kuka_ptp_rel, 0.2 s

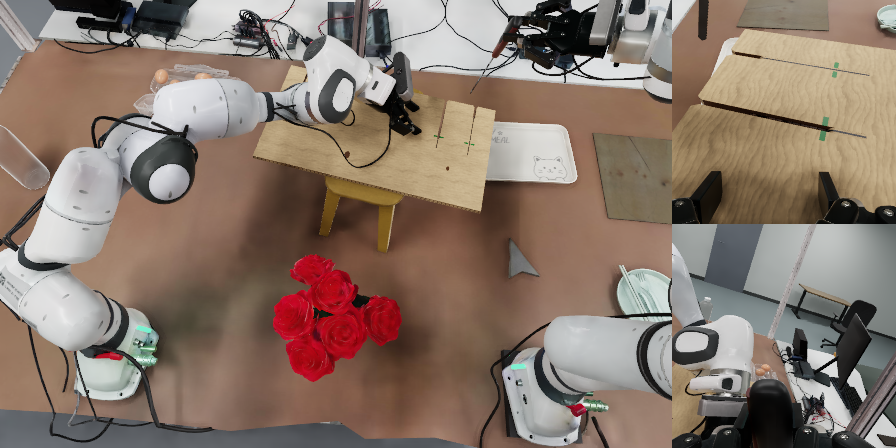R joints -3 -16 3 -121 81 111 -124, 548 -301 579, 31 92 -25, 90 -20 38, 31. L joints -31 52 -26 -68 -23 150 62, 575 -171 257, 7 -74 -67, -100 -9 0, 71. Camera -206 -18 1196, 44 3 -90, 9 -100 2

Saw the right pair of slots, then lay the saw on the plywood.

R: PTP_REL {A1 -0.40, A2 4.32, A3 -0.61, A4 3.31, A5 -0.32, A6 -0.71, A7 0.21}
R: GRIP(0.0)
L: GRIP(70.3)
